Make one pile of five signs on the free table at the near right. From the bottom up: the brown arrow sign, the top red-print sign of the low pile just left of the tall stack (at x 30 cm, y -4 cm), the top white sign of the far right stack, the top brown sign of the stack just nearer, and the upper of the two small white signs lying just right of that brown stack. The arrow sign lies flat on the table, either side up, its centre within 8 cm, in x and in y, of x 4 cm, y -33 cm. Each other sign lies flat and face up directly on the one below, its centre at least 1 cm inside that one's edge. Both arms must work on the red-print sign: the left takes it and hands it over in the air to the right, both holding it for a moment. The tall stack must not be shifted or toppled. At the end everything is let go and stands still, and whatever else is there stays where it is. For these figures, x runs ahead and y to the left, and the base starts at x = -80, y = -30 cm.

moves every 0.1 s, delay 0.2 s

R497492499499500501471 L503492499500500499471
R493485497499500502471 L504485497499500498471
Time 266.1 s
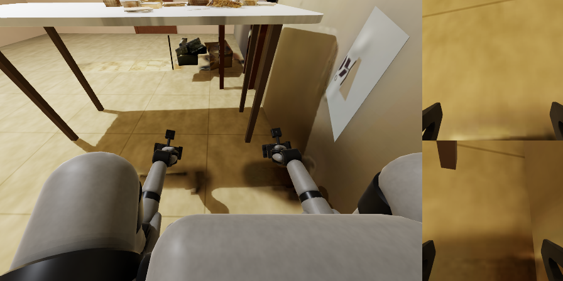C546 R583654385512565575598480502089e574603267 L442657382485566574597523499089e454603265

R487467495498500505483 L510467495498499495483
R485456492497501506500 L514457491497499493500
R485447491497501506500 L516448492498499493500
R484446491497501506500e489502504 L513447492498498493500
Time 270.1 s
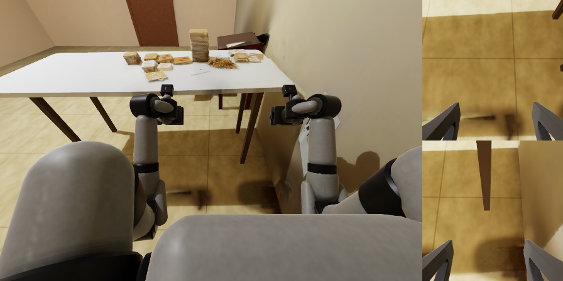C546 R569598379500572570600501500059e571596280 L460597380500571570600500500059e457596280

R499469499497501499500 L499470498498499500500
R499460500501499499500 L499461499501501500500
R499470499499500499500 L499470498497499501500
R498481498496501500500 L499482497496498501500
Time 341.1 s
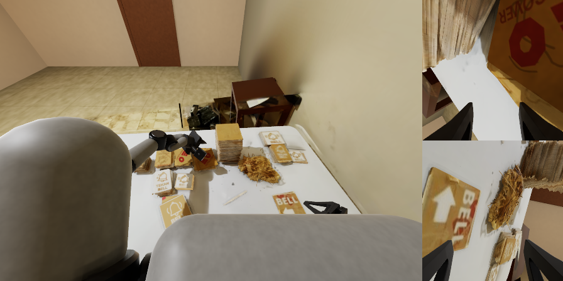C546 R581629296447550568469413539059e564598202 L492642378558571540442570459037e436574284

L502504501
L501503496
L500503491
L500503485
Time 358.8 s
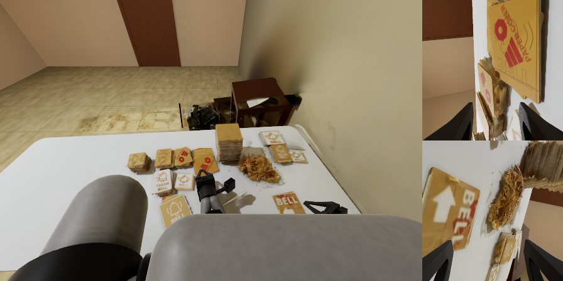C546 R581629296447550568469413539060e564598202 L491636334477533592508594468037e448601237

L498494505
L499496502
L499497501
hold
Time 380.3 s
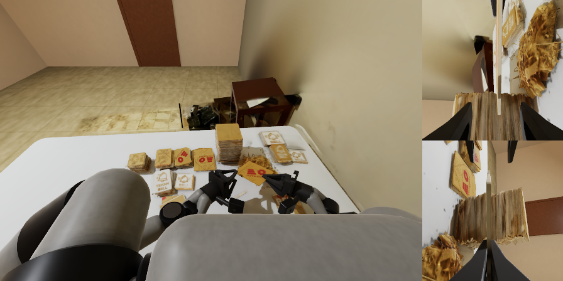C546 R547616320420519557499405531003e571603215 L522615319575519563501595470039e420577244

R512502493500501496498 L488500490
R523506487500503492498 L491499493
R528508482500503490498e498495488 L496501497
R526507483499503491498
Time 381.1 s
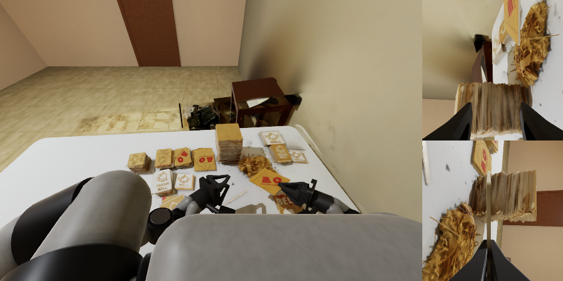C546 R563620311429533562484406532003e571601209 L517615314576520562501595469039e415568244

R531510481499505490498
R530509483499504491498
R522514487499503493498
R516517490500502495498
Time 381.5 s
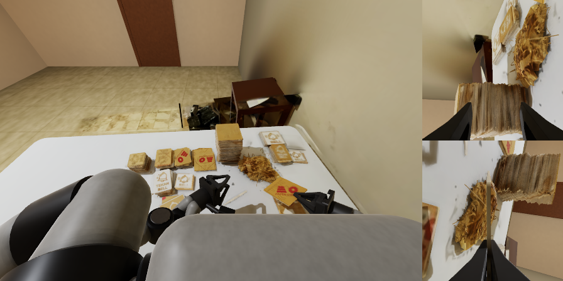C546 R575624304438543566474410534003e569600208 L516615314575520562500595469039e415568245

R512514494501502497498
R511509497501502497498e495503507
R507505499e501499500 Le500496506
R504506499 Le500496506
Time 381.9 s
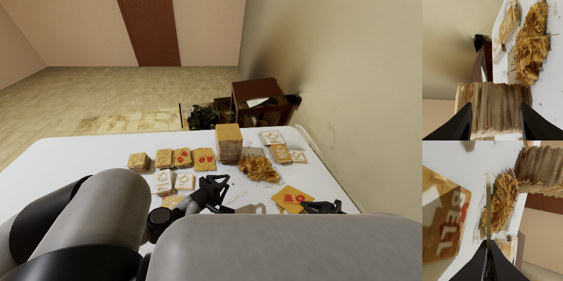C546 R580631301442547567470412536003e565602210 L516615314575520562500595469039e415567246

R503506500 L500498502
R502506500 L500498502
R502506500e501499500
R502505499e504498497
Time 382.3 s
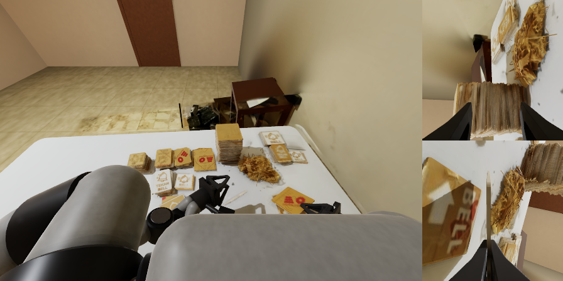C546 R581633300443548567469412536003e564603211 L516615314575520562500595469039e415567246

R501505500
R499505500
R499503501e504498497
R499499502e506496494
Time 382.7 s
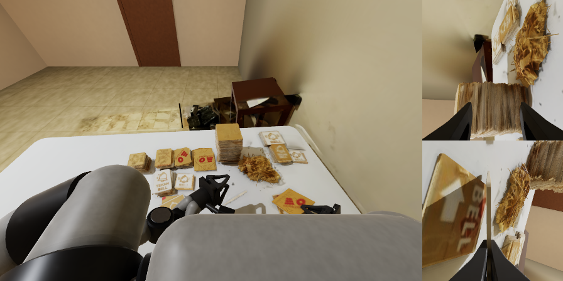C546 R582636300444548567468413537003e564603211 L516615315576520562500595470039e415567247

hold
hold
hold
hold
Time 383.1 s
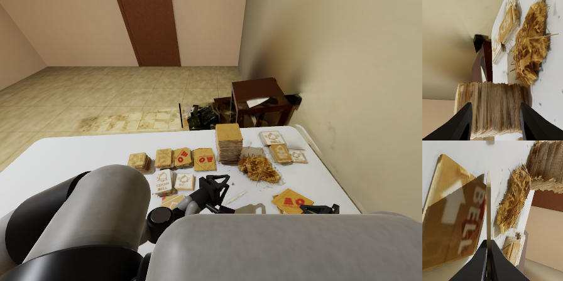C546 R582636300443547567469412536003e565602211 L516615314576520562500595469039e415567247

hold
hold
hold
R500501499500500500540
R500502499500500500540
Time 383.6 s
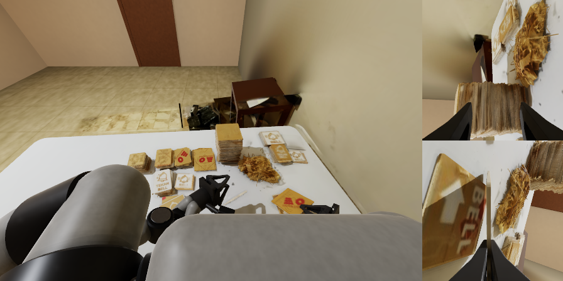C546 R582636300443547567469412536003e565602211 L516615314575520562500595469039e415567247

R501503499500500500540e510493490
R501504499500500500529e513491486
R501506495499499500516
R502505496499500500506
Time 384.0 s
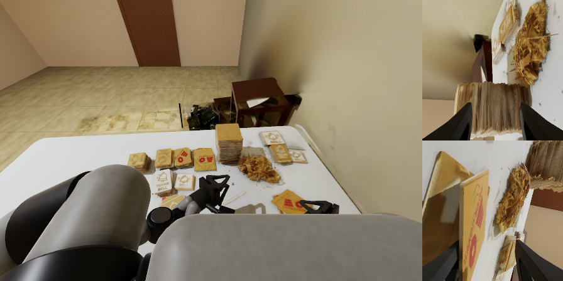C546 R582637300443547568469412535054e567601209 L516615314575520562500595469039e415567247

R502504498
R502504498e509494492
R506503494e512491490
R509502487
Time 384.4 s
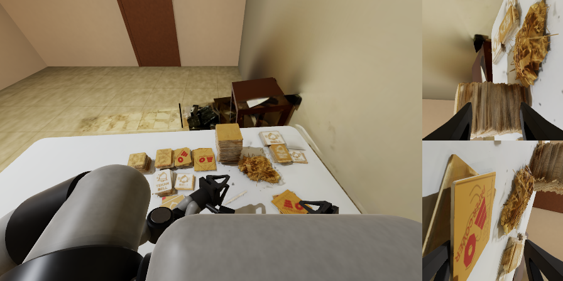C546 R582638300443547568469412535059e569600207 L516615314575520562500595469039e415567247

R514500484
R518499482
R514481488
R510463496499501500500
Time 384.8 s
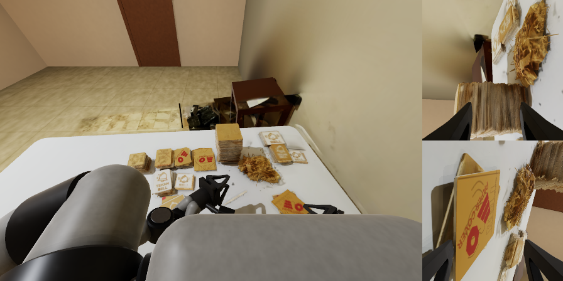C546 R585638296443546568469411535059e572597204 L516615314575520562500595469039e415567247

R510472515499503498500
R508491528498504498500
R508499534498506499500
R506497523500504499500
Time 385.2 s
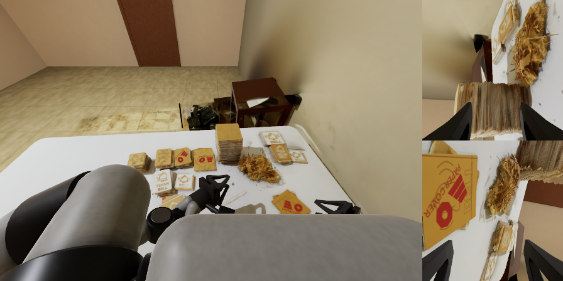C546 R590628300446547569471412537059e576595203 L516615314575520562500595469039e415567247

R507498523499504499500
R508499530499505499500
R508497538499505499500e501513527
R507497526499504499500e495513523
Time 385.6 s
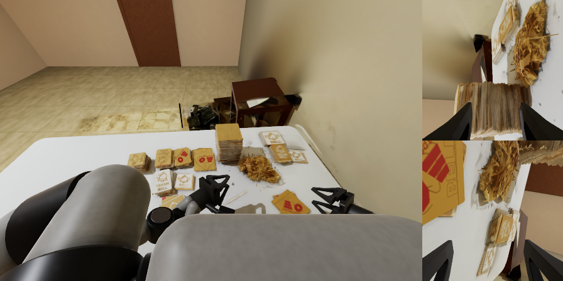C546 R592627311450547573473412539059e579596207 L516615314576520562500595469039e415567247

R506497526500505500500
R507500530499506500500
R508499537499506500500
R507497526500504499500
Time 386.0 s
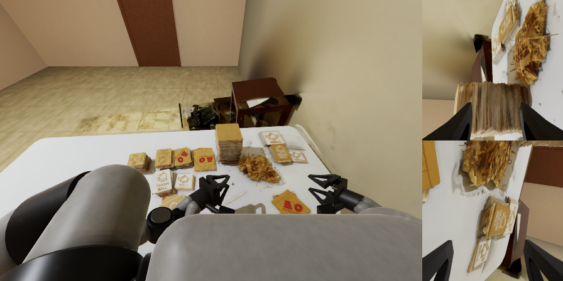C546 R593627322455548575475412541059e580600215 L516615314576520562500595469039e415567247

R504500525499504499500e494508521
R502502530498506500500e492509524
R500499539499507501500
R502497526500504500500
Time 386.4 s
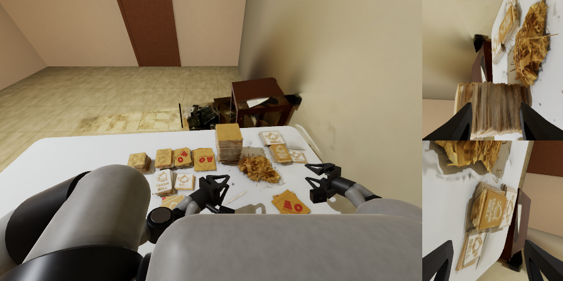C546 R595626334460549578478413543059e580602223 L516615314576520562500595469039e415567247

R499499525500504499500
R497503530499505499500
R492502537499505501500
R498498526499504500500
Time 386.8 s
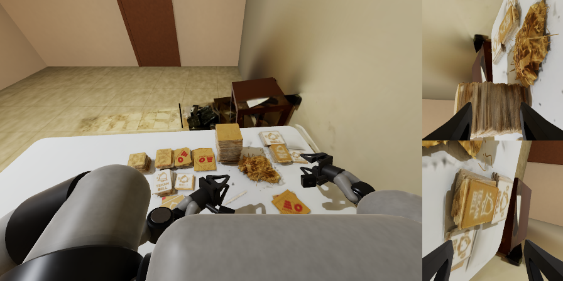C546 R593626346465549580480413544059e579605230 L516615314576520562500595469039e415567247

R498500524499504500500
R496503529498504500500
R490502537499504501500
R496497526500504500500
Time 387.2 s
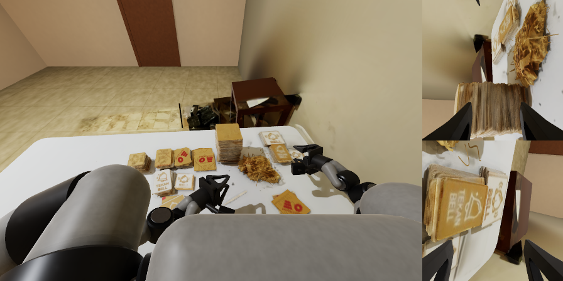C546 R592626356469549581481413545059e577606237 L516615314576520562500595469039e415567247

R496498525500504500500
R495502530499505500500
R489500537499504501500
R494495527
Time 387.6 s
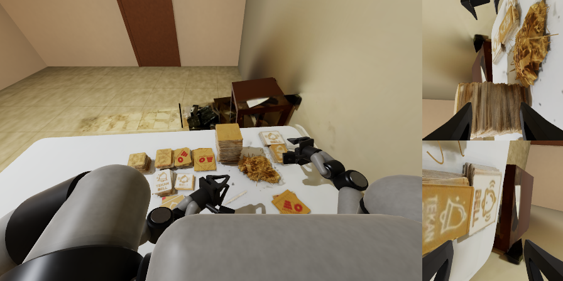C546 R589627367474550583483413547059e575606246 L516615314576520562500595469039e415567247

R496497526500503500500
R495501531499505500500
R489501536500505502500
R493494527501503501500
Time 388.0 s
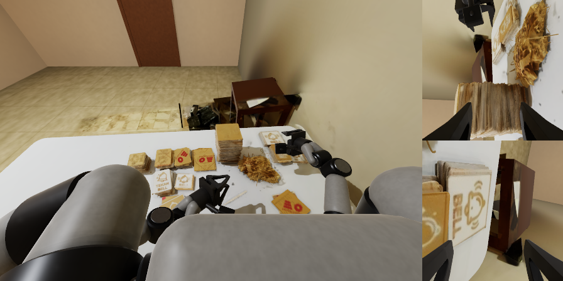C546 R586628380479551583486414549059e574605256 L516615314576520562500595469039e415567247

R496499521e502493517
R496506520500502500500
R495510518
R498505515
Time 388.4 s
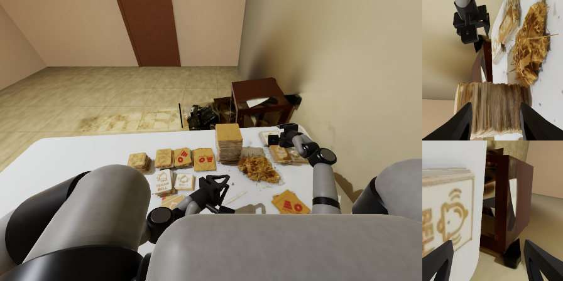C546 R583628390481550584488413549059e573603264 L516615314575520562500595469039e415567247

R497501514
R496500510
R497502507
R499504506
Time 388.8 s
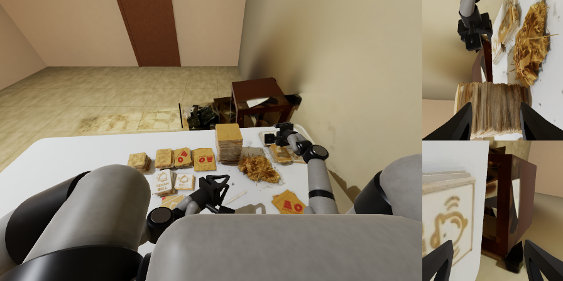C546 R583630395482550585488413549059e573601268 L516615314575520562500595469039e415567247

R498505507
R497504507
R497503508
R497502506
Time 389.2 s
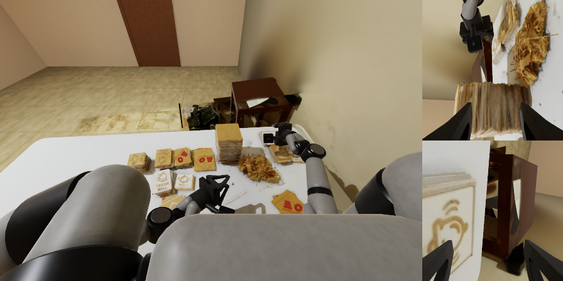C546 R583632396482550584488414549059e573600270 L516615314575520562500595469039e415567247

R498500504
R498500502
R498500502
R498500501
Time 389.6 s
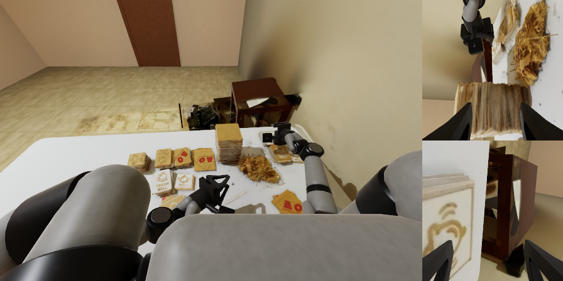C546 R583632398482550585488413549059e573599272 L516615314575520562500595469039e415567247

R498500501
hold
hold
hold
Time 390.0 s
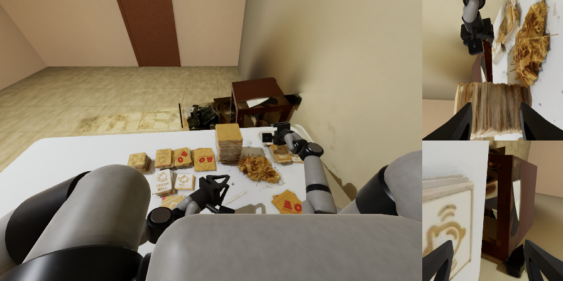C546 R582632398481550585488413549059e573599272 L516615314575520562500595469039e415567247

hold
R500502501500501501500
R501504502
R501505502
R501505502
R500504501
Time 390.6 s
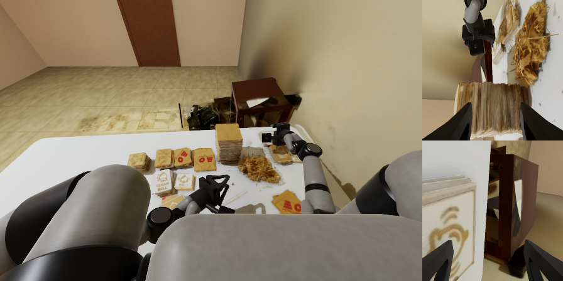C546 R582634399482550585490413549059e573599273 L516615314575520562500595469039e415567247

R501504500
R501504500
R501505500
R501505500
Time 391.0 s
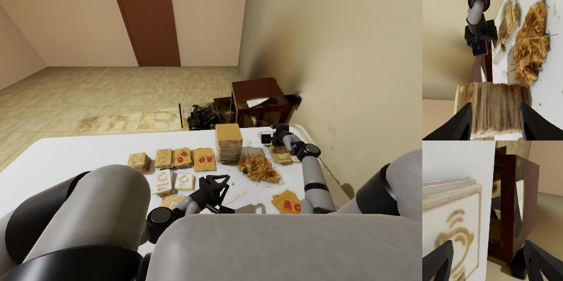C546 R582636399482550585490413549059e573598274 L516615314575520562500595469039e415567247

R501507499
R500500500
R500500500500500500500
hold
